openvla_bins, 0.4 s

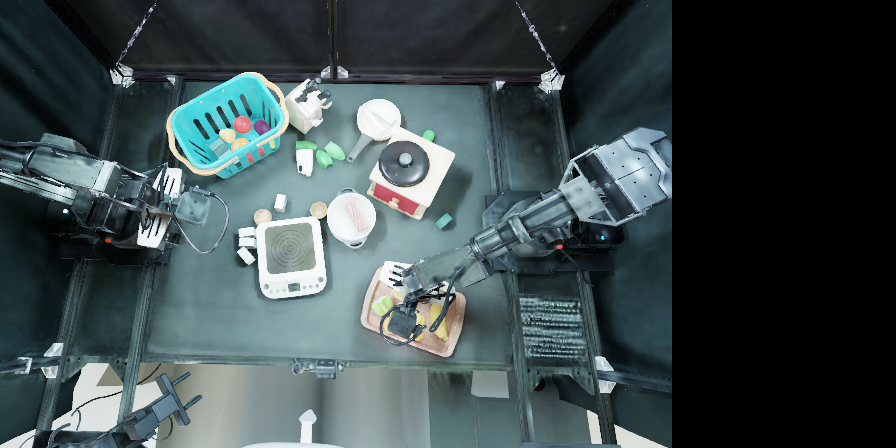R 172 143 849, 3 26 96, 92 37 -13, 45. L -298 -1 758, 26 31 91, 19 -94 27, 63. Camera 876, -1 -27 -96

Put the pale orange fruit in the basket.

127 122 107 128 126 128 0 128 128 128 128 128 128 255
